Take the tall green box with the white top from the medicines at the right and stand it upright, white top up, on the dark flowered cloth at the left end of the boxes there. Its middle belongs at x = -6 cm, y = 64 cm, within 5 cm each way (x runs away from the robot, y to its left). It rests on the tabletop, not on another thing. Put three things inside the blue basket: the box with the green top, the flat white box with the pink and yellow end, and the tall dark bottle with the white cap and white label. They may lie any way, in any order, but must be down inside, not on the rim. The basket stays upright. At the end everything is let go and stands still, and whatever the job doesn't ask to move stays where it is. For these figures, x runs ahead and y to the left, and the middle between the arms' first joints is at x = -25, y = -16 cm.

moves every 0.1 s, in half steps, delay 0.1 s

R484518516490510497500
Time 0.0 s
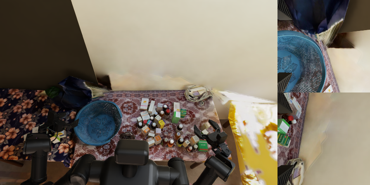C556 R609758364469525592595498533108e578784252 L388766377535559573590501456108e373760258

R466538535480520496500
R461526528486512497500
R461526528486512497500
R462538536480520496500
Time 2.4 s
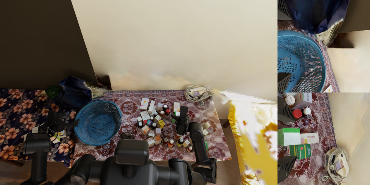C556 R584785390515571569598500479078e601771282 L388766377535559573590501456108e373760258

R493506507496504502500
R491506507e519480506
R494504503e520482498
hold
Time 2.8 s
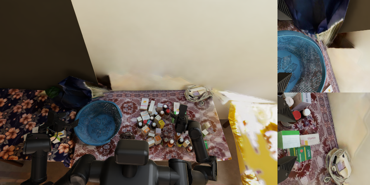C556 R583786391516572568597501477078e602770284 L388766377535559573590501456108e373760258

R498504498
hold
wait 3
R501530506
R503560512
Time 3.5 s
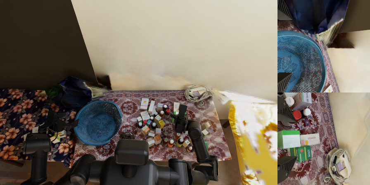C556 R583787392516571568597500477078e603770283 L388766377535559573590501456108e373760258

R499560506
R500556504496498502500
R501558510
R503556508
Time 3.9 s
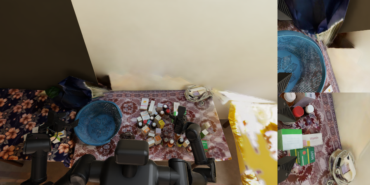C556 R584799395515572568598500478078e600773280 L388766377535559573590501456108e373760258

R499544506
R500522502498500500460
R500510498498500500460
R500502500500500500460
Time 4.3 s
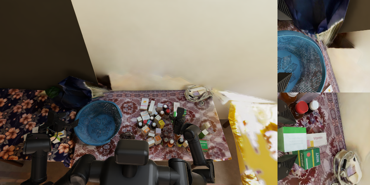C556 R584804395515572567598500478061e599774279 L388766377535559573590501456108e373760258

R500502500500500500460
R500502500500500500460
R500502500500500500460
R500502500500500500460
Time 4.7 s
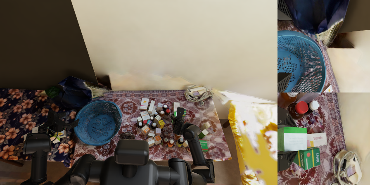C556 R583804395515572568598500478047e599774279 L388766377535559573590501456108e373760258

R498486500
R496470500
R490444503
R489420507
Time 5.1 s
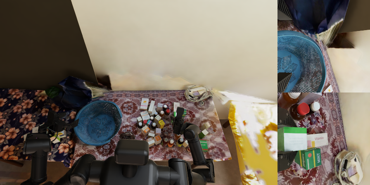C556 R582801394515574566598500478047e599773281 L388766377535559573590501456108e373760258

R495440512
R501470510
R502490504
R504494502
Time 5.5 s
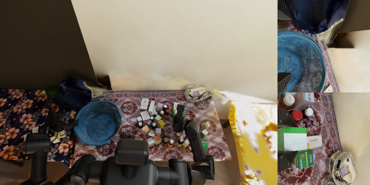C556 R581794395515573567598500478047e600772285 L388766377535559573590501456108e373760258

R502494502
R502494502
R502494502
R502494502
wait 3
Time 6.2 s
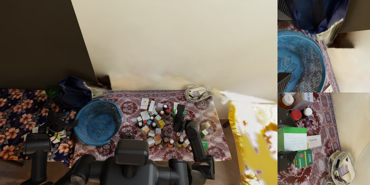C556 R581794395515572567598500478047e600772285 L388766377535559573590501456108e373760258

R496470500
R490440501
R489428507
R485430507e537450530
R485428505e547436529
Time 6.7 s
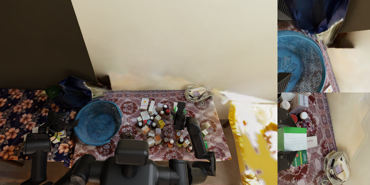C556 R580783395515573567598500478047e602768290 L388766377535559573590501456108e373760258

R488430503
R473436507504494498490
R459440512508492499490e521454526
R457446512508492497490e526450521
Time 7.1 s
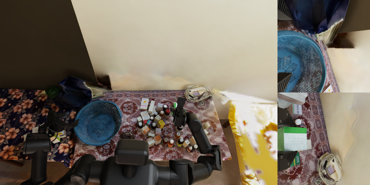C556 R574768397513571569598501480047e608758297 L388766377535559573590501456108e373760258

R448466515513486495490
R432486519514482497490
R428498517514482499490e497498508
R426498514512480499490e501494508
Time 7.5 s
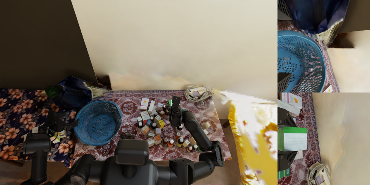C556 R564763400508565576599500489047e609755300 L388766377535559573590501456108e373760258

R430498513512480497490
R426500512510480499490
R425502510508480501490
R425498510508480501490
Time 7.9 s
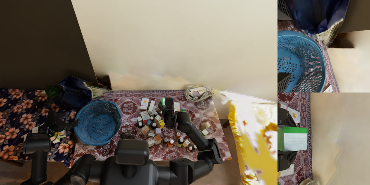C556 R551762403498558581600500503047e607756302 L388766377535559573590501456108e373760258

R427500509508482501490
R425500506506480501490
R421500506506480501490
R425498506506482501490
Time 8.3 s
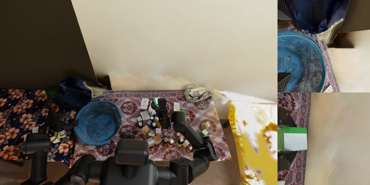C556 R536762404486553583599500516047e602759306 L388766377535559573590501456108e373760258

R425500504502480502490 L521498506504502500500
R423500504502480502490 L543498510506506501500
R429498505502482500490 L555498512508508501500
R426500500500480500490 L561496514508508501500
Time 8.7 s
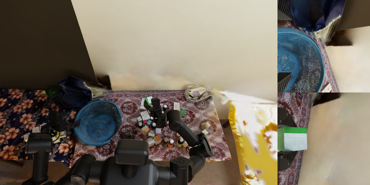C556 R521761405475551582596500530047e597760311 L392766379536557574589503454108e374761259

R423498502500480500490 L571496515510510501500
R425498502500482500490 L571494515510510501500
R426500500498482500490 L571496515510508501500
R424498498498480498490 L571496517510508501500
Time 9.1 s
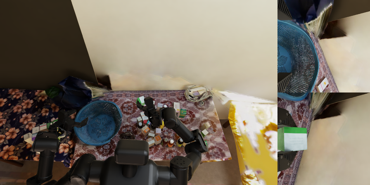C556 R507761406464552578591500542047e591760318 L405765382539553575586507450108e376765261

R426498498498480498490 L571496515510510501500
R426498500498480500490 L571496515510510501500
R426498500498480500490 L573496516510510499500
R428498499498482498490e453498529 L571496515510510499500
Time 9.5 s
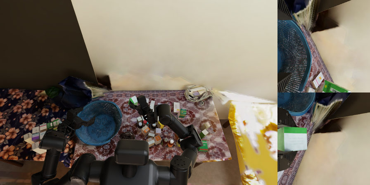C556 R492761405454553571584500555047e584758324 L419765385543548576583511446108e377768264

R426498498500482498490e451496529 L571496515510508501472
R422498498498480500490 L573496516510508501472
R428498499498482498490 L571496515510510501476
R428498499498482498490 L570500519510508501488e493498527
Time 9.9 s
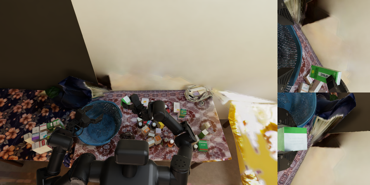C556 R476760405444555563575500566047e574756331 L434764389548542577580516442083e378770269

R424498496498480498490 L572502526510508501500
R432498499500482498490 L568504523508508501500
R436498499500484498490 L557512534504504500500
R438500498498484498490 L550518541502504500500
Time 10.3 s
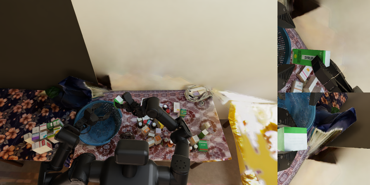C556 R464760405438555555566500575047e568752335 L445764394550538578578520440081e377770275

R446498498498488498490 L540516538
R474498501 L531516533
R492500499e510484505 L525514531
Re516484504 L519512528
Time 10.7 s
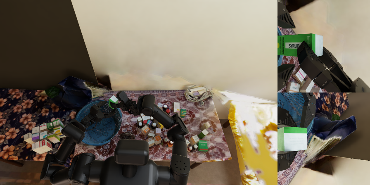C556 R456760404435556550561500579047e564748338 L453768402551537577577521439081e378770285

L516510522
L509506513
L507504511
R498504500 L507504513
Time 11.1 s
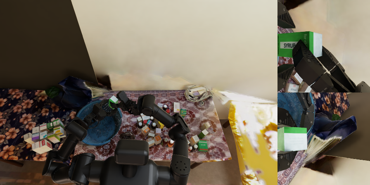C556 R456760404435557551561499579047e565747339 L456770405551538577576521439081e379771289

Re512488503 L507504513
Re514486503 L507504511
L505504511
L505504509
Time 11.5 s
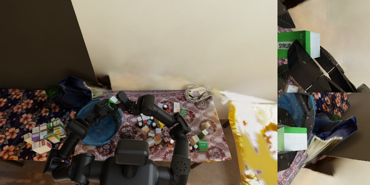C556 R456760404435557551561500579047e566746339 L457771407551538577576521439081e380771291

L505504509
L503500506502500498460
L502500504502500498460
L500502500500500500460
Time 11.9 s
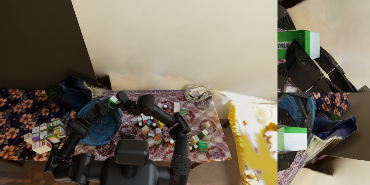C556 R456760404435557551561500579047e566745339 L457770408552536578577521439055e380772291

L500502500498500500460
L502502498498500500460
L502502498500500500460
L502502498500500500460
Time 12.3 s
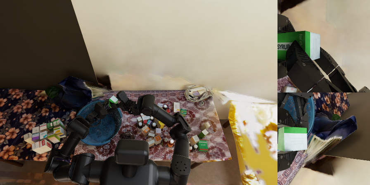C556 R456760405435557551561500579047e566745339 L457771409551537578577521440047e380772291

hold
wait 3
R500498500500498500524
R500498500500498500524
R500500500500500500521
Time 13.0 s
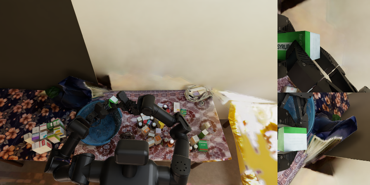C556 R456760404435557550561500579061e567745339 L458771408551537577577521439047e380772291

R500504500500500500509 L498498502
R500504498 L498498502
hold
hold
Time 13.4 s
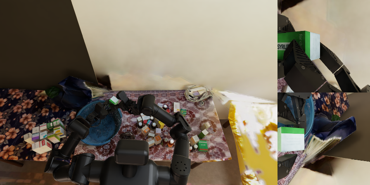C556 R456760405435556551561499579069e567745339 L458771408551537577577521439047e381772291

hold
R511482491
R522462484
R530440479
R535428477
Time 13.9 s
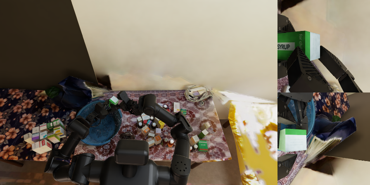C556 R458756402435557550561500579069e568744339 L458771408551537577577521439047e381772291

R521452488
R508480499
R500498500
hold
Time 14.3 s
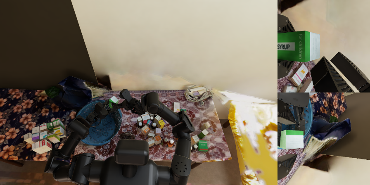C556 R462748400434556550561500579069e570741340 L458771408551537578577521439047e380772291

L492498503e500500500
L470496515500496500490e498500498
L439494530500490498490e499500492
L408490539502486498490e499502486
L375490543502480496490e498502482
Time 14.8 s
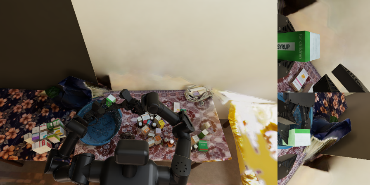C556 R462749400435556550561500579069e570741340 L450770412549536579579520442047e380772290

L345488544500476496490e498502478
L315490537500474496490e499502474
L288490524502470496490e497502470
L266496504501468494490e498502464
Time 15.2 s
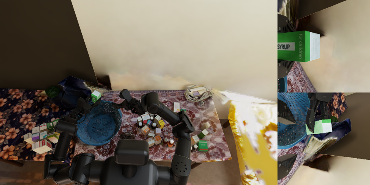C556 R462749400435556550561500579069e570741340 L412767420535534588589519458047e380772285

L255500479499466494490e498500462
L242502451499464494490e498498460
L243506421497464494490e499498456
L246510393497464494490e499496454
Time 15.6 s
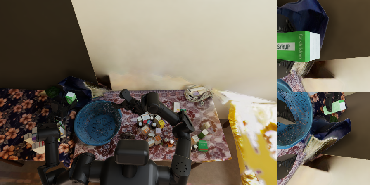C556 R462749400435556550561500579069e570741340 L369767414518534592596515476047e379772278

L260512369499464492490e499496452
L277516346497466492490e501494452
L301518329497468492490e501494452
L327514321499468492490e503492454
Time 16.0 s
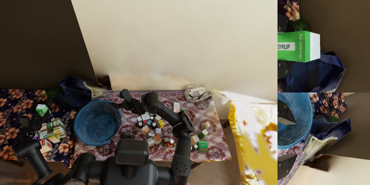C556 R462748400435556550561500579069e570741340 L318770382496535593600509500047e380771267

L356516320499472490490e505492456
L381514327499476490490e502490460
L406510339499478492490e504490464
L430510360499480494490e505494468
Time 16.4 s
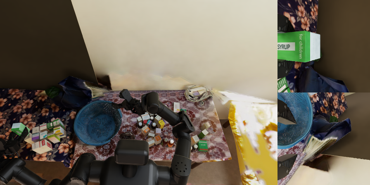C556 R462748400435556550561500579069e570741340 L296773352484537592599504515047e380770260

L449506386501484494490e505494474
L468504416500490496490e502494482
L483502450500494498490e501496488
L492500481e500498496
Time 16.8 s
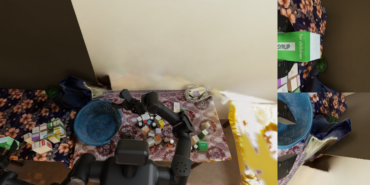C556 R462748400435556550561500579069e570741340 L287775331477538590597501525047e381769255

hold
hold
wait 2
L504530504
L505560507
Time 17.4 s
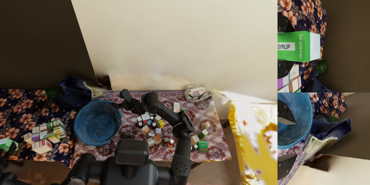C556 R462748400435556550561500579069e570741340 L286775330476537590597501525047e382770255

L506572505
L505570507
L505572509
L505570507
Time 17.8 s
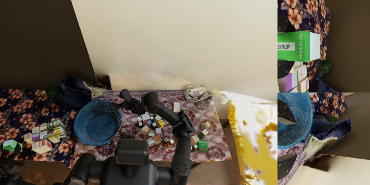C556 R462748400435556550561500579069e570741340 L287787331476537590597501525047e384772257

L505570507
L505568509
L507566507
L506542505
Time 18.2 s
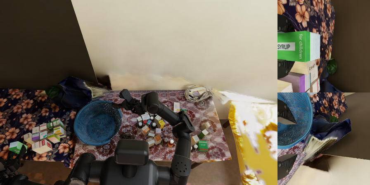C556 R462748400435556550561500579069e570741340 L288801332476538590597501525047e385775259

L504534504
L502532504
L504534504
L502526504
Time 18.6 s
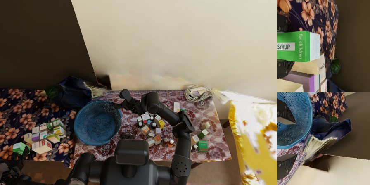C556 R462749400435556550561500579069e570741340 L289809332476538590597500525047e385775261

L502520504
L502518504
L502514504
L500512504
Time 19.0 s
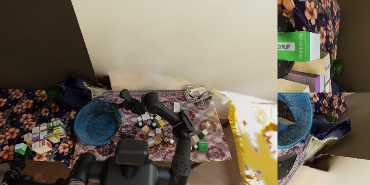C556 R462749400435556550561500579069e570741340 L289812332477538590597500525047e385775262

L500512502
L502514502
L502512502
L500506504
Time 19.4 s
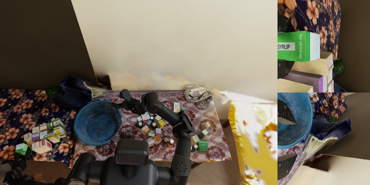C556 R462749400435556550561500579069e570741340 L289814333477538590597500525047e385775263

hold
hold
hold
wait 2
L500500500500500500527
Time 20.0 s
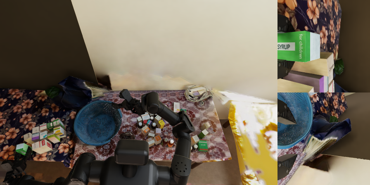C556 R462749400435556550561500579069e570741340 L289814333477538590597500525047e385775263

L500500500500500500527
L500500500500500500525
L500502500500500500512
hold
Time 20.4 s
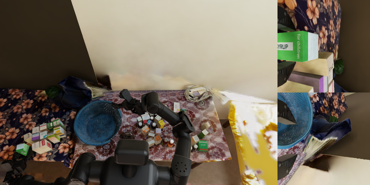C556 R462749400435556550561500579069e570741340 L289814333477538590597500525071e385775263

hold
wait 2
L503486488
L506472477
L510456463
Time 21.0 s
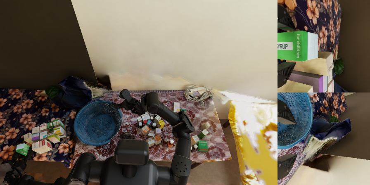C556 R462749400435556550561500579069e570741340 L290812331477538590597500525072e386776261

L511450455
L511442449
L512436445
L512434443
